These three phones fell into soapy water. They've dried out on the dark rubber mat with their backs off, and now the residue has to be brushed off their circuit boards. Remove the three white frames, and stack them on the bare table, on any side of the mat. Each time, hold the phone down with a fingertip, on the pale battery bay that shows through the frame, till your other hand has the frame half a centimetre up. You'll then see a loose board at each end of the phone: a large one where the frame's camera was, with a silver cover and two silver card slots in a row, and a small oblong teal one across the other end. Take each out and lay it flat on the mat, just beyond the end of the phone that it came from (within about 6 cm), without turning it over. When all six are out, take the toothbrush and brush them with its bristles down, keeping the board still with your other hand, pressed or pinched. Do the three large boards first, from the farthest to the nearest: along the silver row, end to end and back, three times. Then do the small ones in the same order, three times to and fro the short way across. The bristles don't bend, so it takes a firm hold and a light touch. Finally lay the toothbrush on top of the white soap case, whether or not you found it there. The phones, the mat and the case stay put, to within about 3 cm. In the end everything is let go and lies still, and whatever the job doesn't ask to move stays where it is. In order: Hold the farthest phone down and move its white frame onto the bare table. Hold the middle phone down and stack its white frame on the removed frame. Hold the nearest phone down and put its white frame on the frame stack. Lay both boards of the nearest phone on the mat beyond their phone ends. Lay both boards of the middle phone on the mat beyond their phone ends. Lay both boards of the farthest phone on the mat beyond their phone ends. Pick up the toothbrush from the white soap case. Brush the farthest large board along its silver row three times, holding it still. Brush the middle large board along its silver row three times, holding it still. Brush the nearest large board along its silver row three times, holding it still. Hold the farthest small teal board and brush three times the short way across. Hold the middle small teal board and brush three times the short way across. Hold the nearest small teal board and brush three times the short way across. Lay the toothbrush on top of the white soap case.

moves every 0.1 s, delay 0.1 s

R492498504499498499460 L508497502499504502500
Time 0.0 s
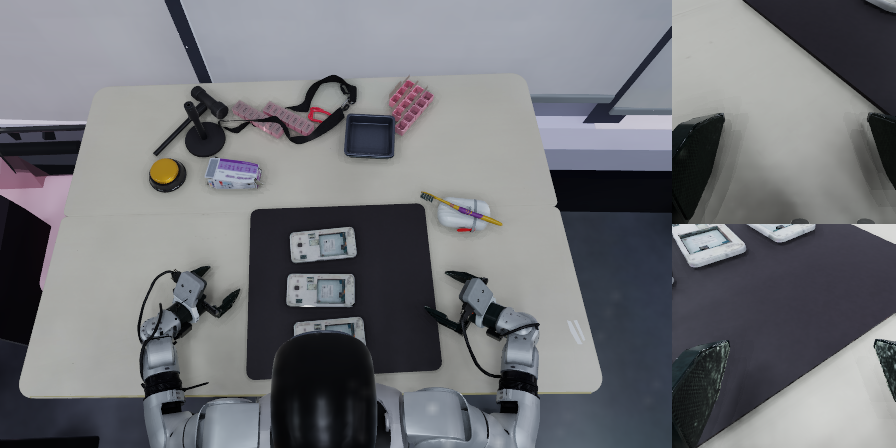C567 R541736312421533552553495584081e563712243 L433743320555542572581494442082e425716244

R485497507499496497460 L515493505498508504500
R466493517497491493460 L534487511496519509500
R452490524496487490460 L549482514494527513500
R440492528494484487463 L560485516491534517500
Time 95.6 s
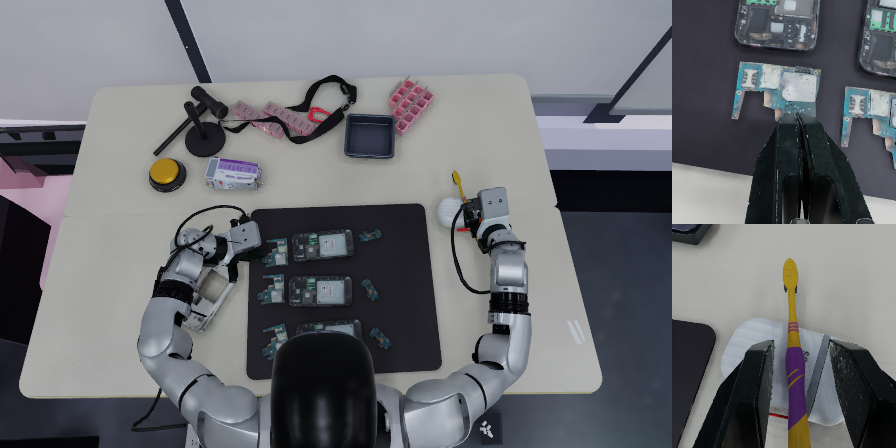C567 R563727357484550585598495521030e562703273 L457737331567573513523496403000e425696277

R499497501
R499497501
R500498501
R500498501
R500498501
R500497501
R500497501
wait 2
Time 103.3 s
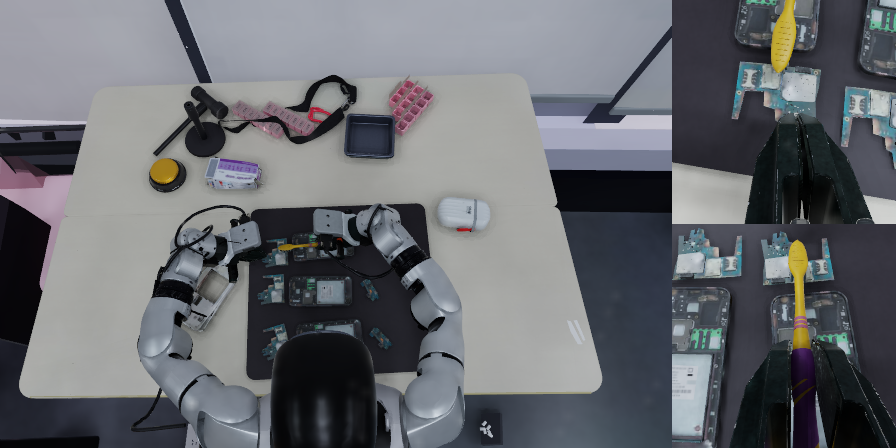C567 R478735334424565497494497600011e535699293 L457737331567573513523496403000e425696277

R497498501 L502506501
R495501502 L502513501
R494504502500499503490 L503517501
R494508503500500503490 L502519500
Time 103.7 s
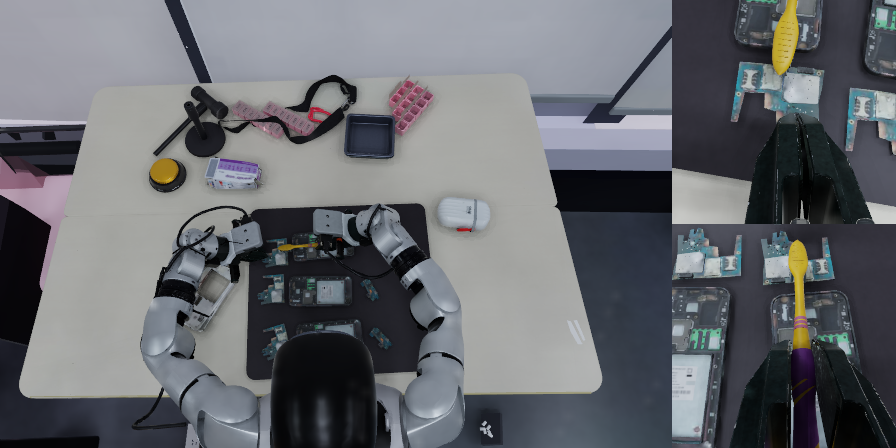C567 R478736334424565497494498600011e535699293 L458739331568572513523496403000e426697278

R496509503501500503490 L500517499
R496507502 L499513498
R497507502 L499511498
R498504502 L499509497
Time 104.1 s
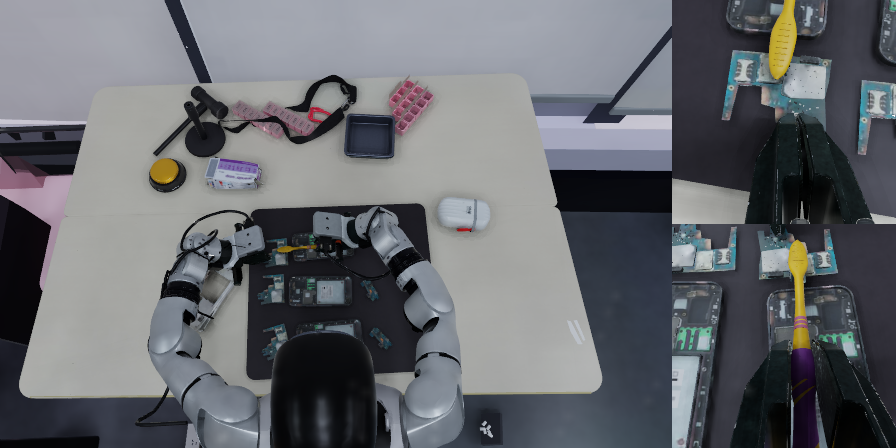C567 R477739334423563497494498600011e532700293 L458743331568572514523497403000e427699278

R498503502 L499509497
R499501492496497500490 L498508496
R499501482491493500490 L498508496
R499501484492493500490 L499508496
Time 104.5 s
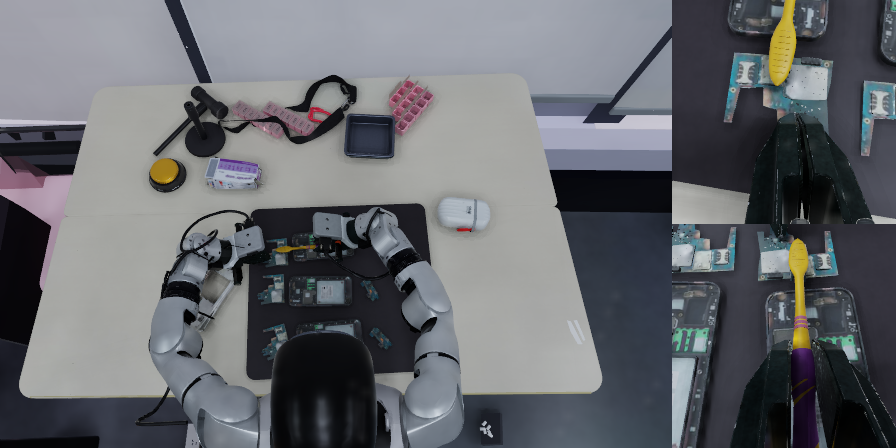C567 R477740333422562494492498600011e532700293 L458744332569571514522498402000e428700279

R499501491496496500490 L498508496
R498501506502503500490 L498508496
R498501516507508500490 L498508496
R499500525510512500490 L498508496
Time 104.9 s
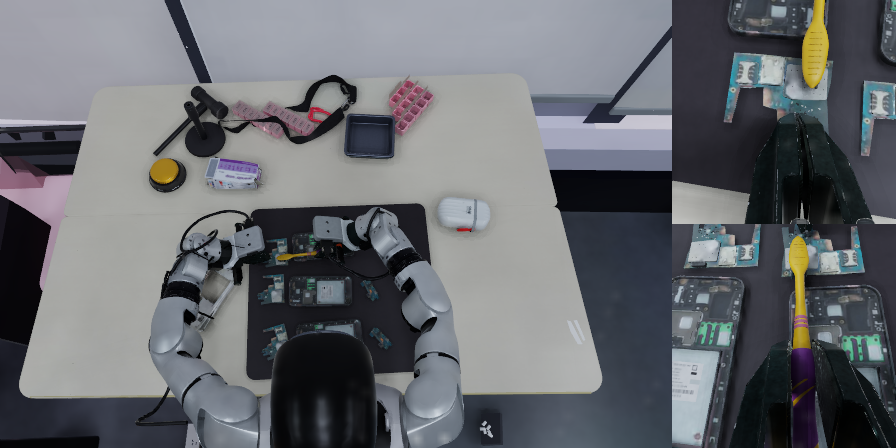C567 R477740332423563490489501599011e531700293 L458744332569571514522498402000e428700279

R500499528512513500490 L498508496
R501498519508509501490 L498508496
R500498510504504501490 L498508496
R498498494497497501490 L498508496
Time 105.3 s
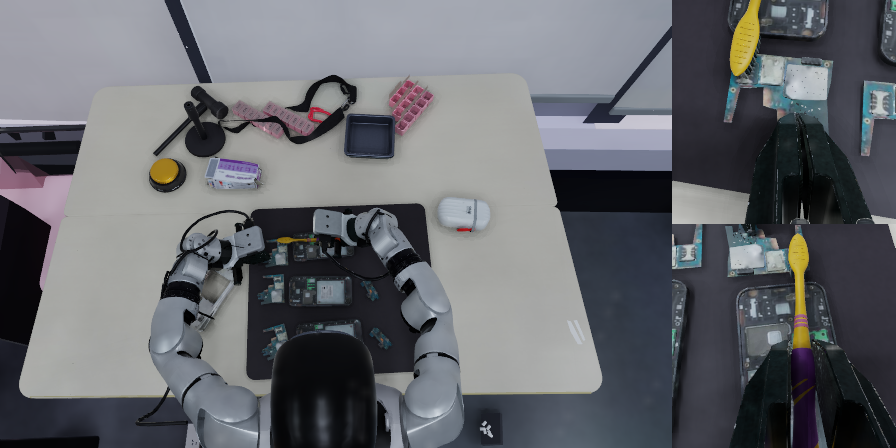C567 R477740339422563506500491600011e531701293 L458744332569571514522498402000e428700279

R497499484492493501490 L498508496
R496498476489489501490 L498508496
R497498473488488501490 L499508496
R498498482492492501490 L498508496
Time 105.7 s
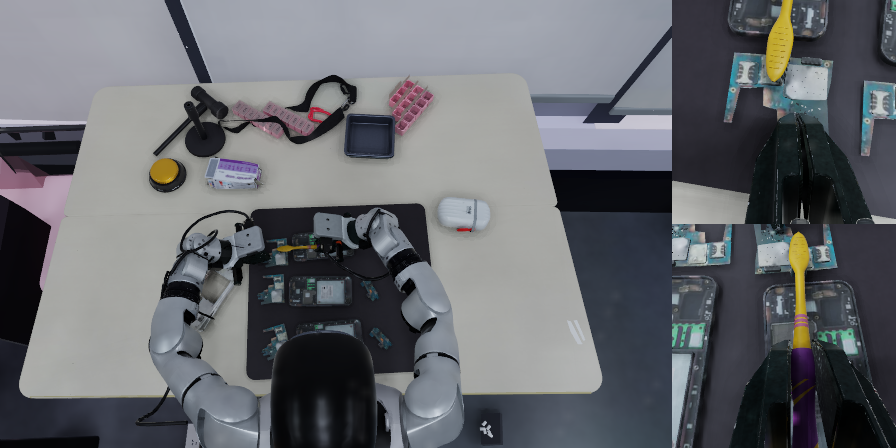C567 R478741333423563495492499600011e531701293 L458744332569571514522498402000e428700279

R497498492496496501490 L498508496
R497498508503503501490 L499508496
R497498519508508501490 L498508496
R498498526512512500490 L498508496
